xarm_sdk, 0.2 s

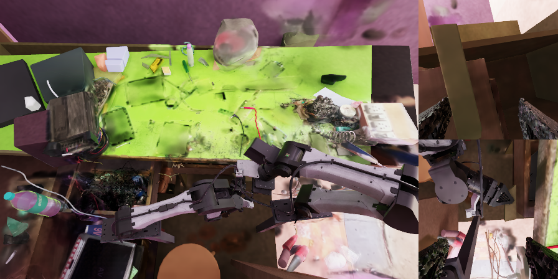R 105 -148 76, 6 20 -98, 98 -20 2, 80. L 176 -133 -176, 75 -55 -37, -24 30 -93, 69. Camera -111 24 839, 46 -3 -89, -10 -99 -2
right.set_servo_cartesian([105.1, -147.6, 75.8, 178.7, -12.2, 79.0])
right.set_gripper_position(723)
left.set_servo_cartesian([176.5, -132.5, -175.6, -111.7, 5.3, -128.1])
left.set_gripper_position(626)

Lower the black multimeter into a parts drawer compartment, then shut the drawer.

right.set_servo_cartesian([105.1, -147.7, 75.7, 178.7, -12.2, 79.0])
right.set_gripper_position(726)
left.set_servo_cartesian([150.6, -127.1, -160.4, -108.7, 1.5, -128.4])
left.set_gripper_position(635)
